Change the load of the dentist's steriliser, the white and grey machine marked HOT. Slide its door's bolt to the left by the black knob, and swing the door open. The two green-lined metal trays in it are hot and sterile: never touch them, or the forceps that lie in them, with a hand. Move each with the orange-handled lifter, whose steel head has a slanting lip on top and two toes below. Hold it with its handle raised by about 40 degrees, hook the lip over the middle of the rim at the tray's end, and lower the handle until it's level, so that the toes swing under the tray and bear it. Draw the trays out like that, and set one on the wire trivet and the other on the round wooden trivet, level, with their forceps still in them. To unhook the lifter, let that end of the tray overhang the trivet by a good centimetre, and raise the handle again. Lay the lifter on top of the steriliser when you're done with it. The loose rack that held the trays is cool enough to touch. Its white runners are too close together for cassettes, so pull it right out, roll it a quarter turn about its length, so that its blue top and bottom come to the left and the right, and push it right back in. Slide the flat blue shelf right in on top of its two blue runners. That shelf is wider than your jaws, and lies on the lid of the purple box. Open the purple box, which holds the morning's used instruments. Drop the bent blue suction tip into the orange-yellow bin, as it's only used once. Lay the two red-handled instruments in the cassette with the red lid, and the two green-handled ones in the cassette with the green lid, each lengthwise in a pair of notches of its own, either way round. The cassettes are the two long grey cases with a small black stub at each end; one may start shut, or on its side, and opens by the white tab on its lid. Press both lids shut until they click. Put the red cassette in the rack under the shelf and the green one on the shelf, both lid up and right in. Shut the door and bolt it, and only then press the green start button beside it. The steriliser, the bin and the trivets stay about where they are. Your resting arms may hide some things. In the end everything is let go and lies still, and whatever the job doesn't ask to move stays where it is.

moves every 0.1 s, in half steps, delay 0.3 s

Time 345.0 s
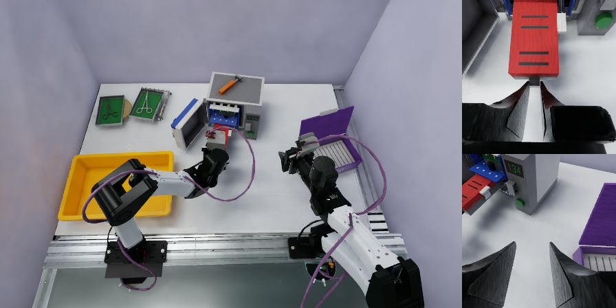C561 R550697368464517592593501536044 L491719379513536592599501486014

L504498505
L503500502
hold
hold
hold
hold
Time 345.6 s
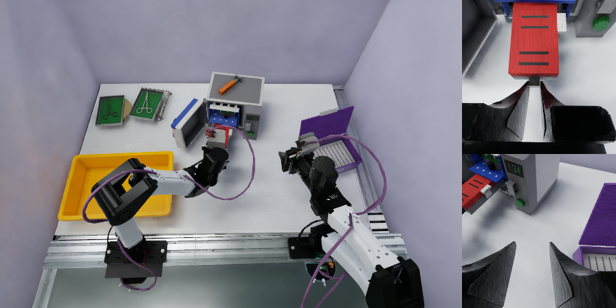C561 R550697368464517592593501536044 L491719380514536592599500485014

hold
L501502506
L505502515499502502490
L506502528
L508500536
L507502542
L509502543
L508502545
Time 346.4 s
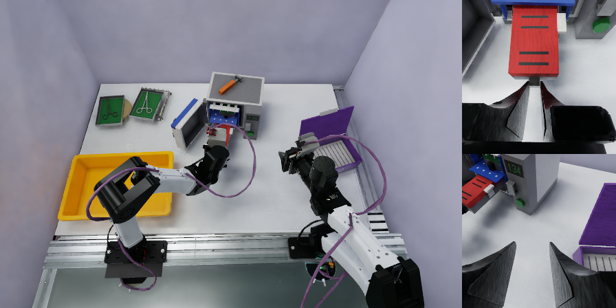C561 R550697368464517592593501536044 L492719383514537592599499485014

L509500546499504502490
L509500543
L508500540
L505502529498502503490
L504502524
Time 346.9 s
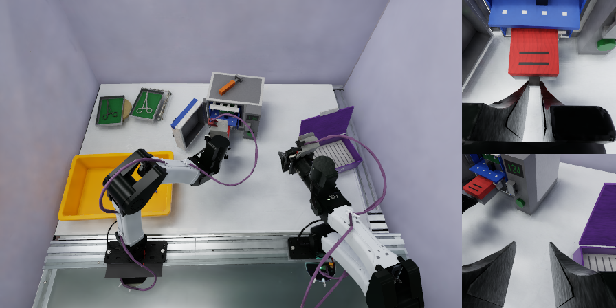C561 R550697368464517592593501536044 L493720392514537592599499486014

L503502511
L501504503
L498504499
L498506496
L498504496
